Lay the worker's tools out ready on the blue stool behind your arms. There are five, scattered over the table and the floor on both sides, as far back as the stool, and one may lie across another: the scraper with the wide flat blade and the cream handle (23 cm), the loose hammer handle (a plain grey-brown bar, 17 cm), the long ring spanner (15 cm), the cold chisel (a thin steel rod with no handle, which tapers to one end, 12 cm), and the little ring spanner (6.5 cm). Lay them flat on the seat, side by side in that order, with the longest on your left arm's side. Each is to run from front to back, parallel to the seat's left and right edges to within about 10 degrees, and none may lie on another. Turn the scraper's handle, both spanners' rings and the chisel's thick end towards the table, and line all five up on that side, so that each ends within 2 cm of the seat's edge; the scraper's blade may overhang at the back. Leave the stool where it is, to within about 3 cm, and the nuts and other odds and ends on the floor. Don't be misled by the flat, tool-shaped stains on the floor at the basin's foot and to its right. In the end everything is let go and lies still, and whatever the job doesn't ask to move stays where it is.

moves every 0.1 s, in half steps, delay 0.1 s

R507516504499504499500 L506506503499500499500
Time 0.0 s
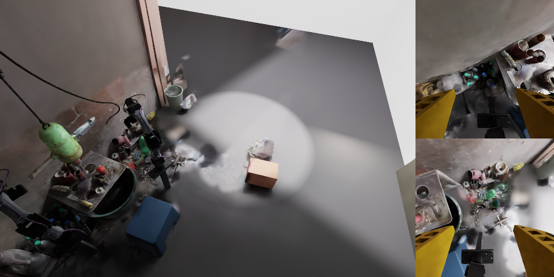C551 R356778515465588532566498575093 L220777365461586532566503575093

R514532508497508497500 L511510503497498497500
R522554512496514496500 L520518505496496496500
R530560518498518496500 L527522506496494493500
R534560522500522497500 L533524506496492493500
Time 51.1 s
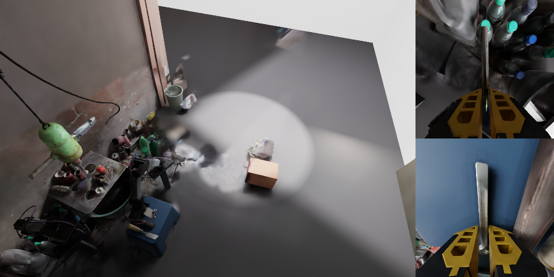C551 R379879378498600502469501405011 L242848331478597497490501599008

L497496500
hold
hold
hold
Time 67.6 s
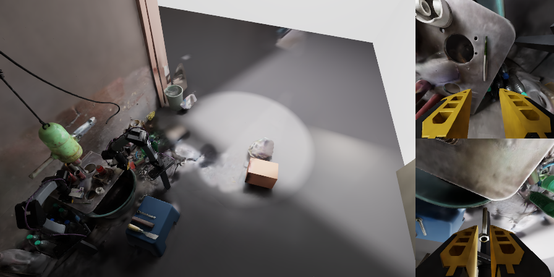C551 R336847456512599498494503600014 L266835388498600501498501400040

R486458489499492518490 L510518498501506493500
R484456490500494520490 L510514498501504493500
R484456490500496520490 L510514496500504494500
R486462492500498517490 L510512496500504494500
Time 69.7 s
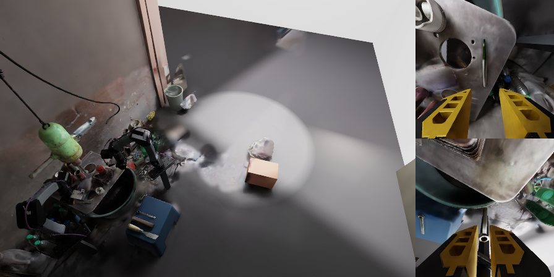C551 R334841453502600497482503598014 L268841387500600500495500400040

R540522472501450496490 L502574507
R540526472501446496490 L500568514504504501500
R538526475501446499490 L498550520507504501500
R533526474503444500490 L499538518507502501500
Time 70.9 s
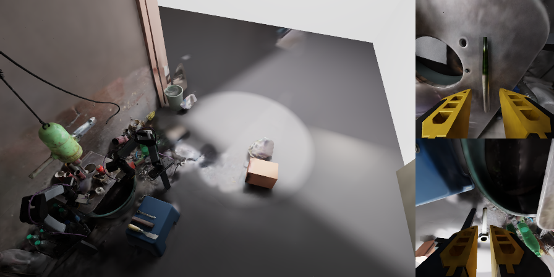C551 R350846437505600500414505551014 L268855388500600502494502400040

R522528477503446506490 L503506497
R522528477502446504490 L503504497
R522528477502446504490 L503502500499500501460
R522528477502446504490 L501502501500500500460
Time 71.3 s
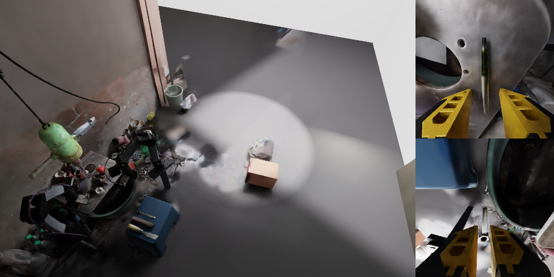C551 R354848432505600501404504528014 L268856388500600502494502400029

R522528477502444504490 L501502499497500500482
R522528477502444504490 L500502497497500500492
R522530477502444504490 L500500497497500500492
R525530477502446504490 L500502497497500500492
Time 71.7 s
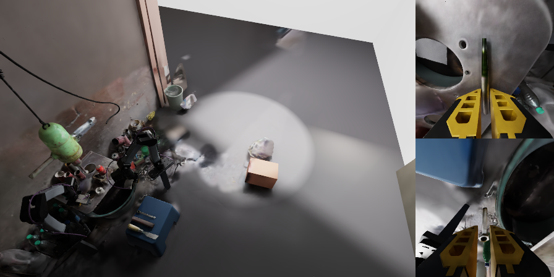C551 R358850427503600501400503499014 L268856388500600502493502400009

R525532477502446504490 L500474497
R525534477503446503490 L500446497
R522534480503448503490 L514422491500500500492
R522536483504450501490 L528402488
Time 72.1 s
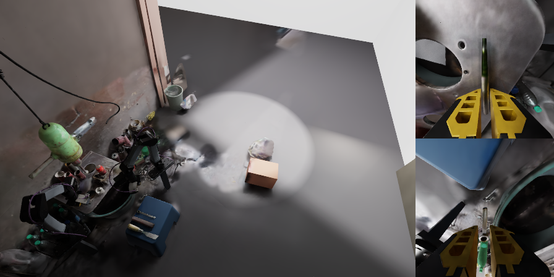C551 R362851420501600500405501467014 L268853388501600499493499400009

R518536493506462500490 L532408484506500500492
R522540491506458500490 L546428475506500500492
R525542488506454500490 L559452468504498498492
R529544484506448500490 L574466469504500498492
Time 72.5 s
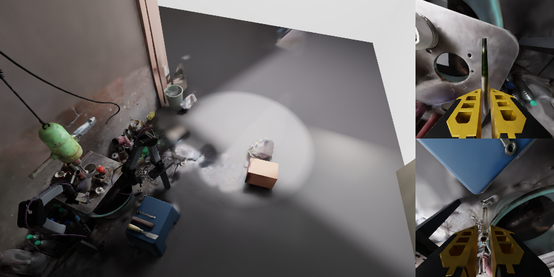C551 R365853417500600500414500450014 L274844387500600502488502401009

R528544482506446500490 L580476468504498498492
R528544482506446500490 L580484474504496498492
R528544482504446501490 L579486481504492498492
R528546482504446501490 L576488490504492498492
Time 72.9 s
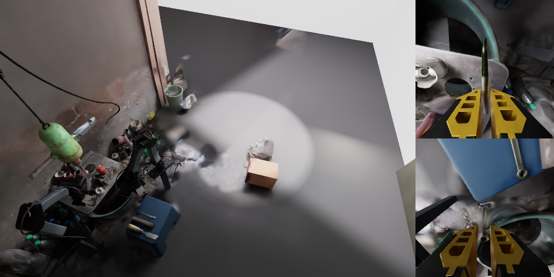C551 R370855412500600500431499428014 L289843384501600502481503402010

R526546481504446501490 L576488498504490498492
R526552481506444503490 L577492507504490498492
R526556481506444503490 L580494515504490498492
R521570484504452501490 L563490524507490498492
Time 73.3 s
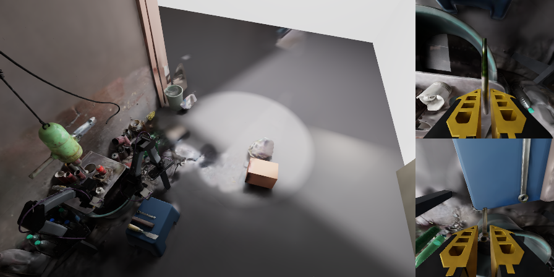C551 R374859407499600499454499411014 L302845380500600500478500402010

R514576491504462501490 L544486526511490497492
R508574497503472503490 L529484528513490495492
R506568506503482503490 L519482526513490495492
R502562507501490501490 L513482527513492495492
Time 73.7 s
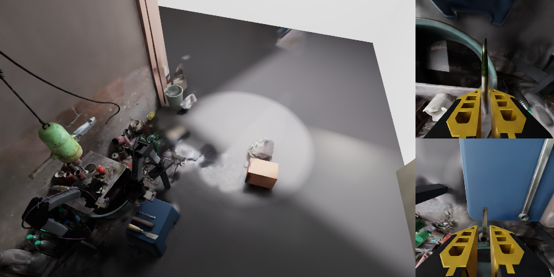C551 R377868403499600500473500404014 L308846380499600499480499402010

R500556511 L511482527513494495492
R500552514 L511482527511494497492
R502544518 L509482525511494497492
R502542518 L509480525511496497492
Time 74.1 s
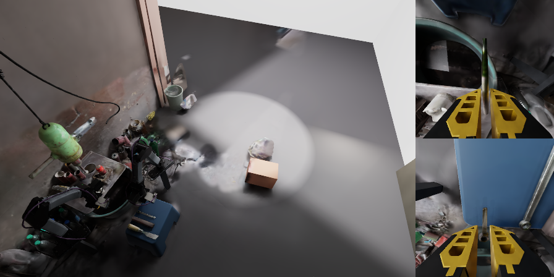C551 R377872402499600498475498403014 L308845381499600499481499402010

R503542523 L508484521511496497492
R503544523506500500490 L503488514508498497492
R505546524507500501490 L502490510506498500492
R505540524508502500490 L499492507
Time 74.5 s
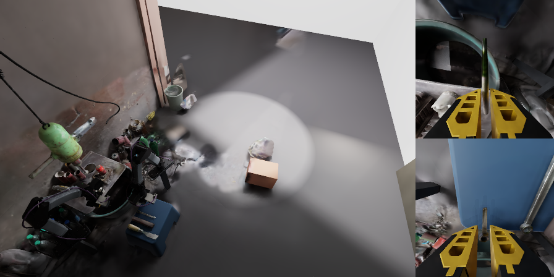C551 R377875402498600498475497403014 L310844383501600502483502402010

R505534524507502501490 L500492506
R505528524506502500490 L499494501
R505526524506502500490 L499496501
R505526527508502500490 L500496500
